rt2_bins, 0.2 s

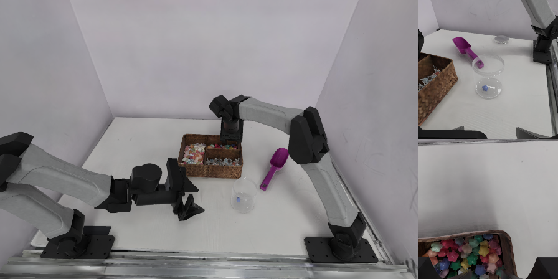R 407 -95 80, 53 -14 -84, -15 -99 7, 40. L 112 38 99, 28 -90 -33, -96 -29 -1, 73. Camera -250 2 678, 75 0 -66, 1 -100 1

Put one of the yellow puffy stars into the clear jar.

0 132 128 118 126 130 128 136 128 128 128 128 128 128 3
